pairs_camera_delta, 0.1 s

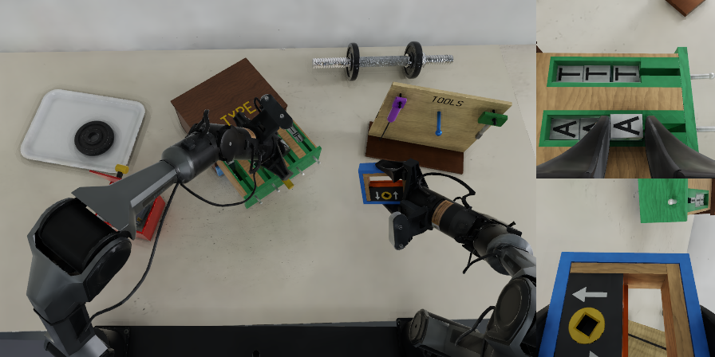R 238 12 807, -50 -38 78, -25 -79 -55, 88. L 24 -67 833, 49 -3 87, 59 75 -31, 25. Camera 865, 1 -38 -92

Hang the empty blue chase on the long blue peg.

R: position x=+29 y=-17 z=+1 rotation rx=+5.1 ry=+5.1 rz=-2.1 grip=-12 | L: position x=+1 y=-4 z=-3 rotation rx=+0.9 ry=-0.1 rz=-0.6 grip=+11
